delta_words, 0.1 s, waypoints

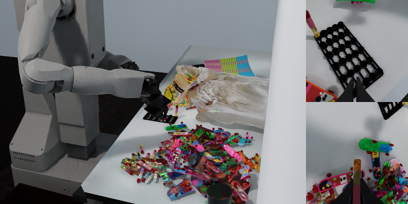R 43 790 1574, 27 89 36, 74 -44 52, 9. L -21 845 1839, 45 63 -63, -82 0 -58, 4. Camera 903, 0 41 91, 100 0 0

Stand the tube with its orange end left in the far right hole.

R right 10 up 10 away 20 tipnear 4 ccw 7 tipright 5 close 7 L up 1 cw 1 close 1
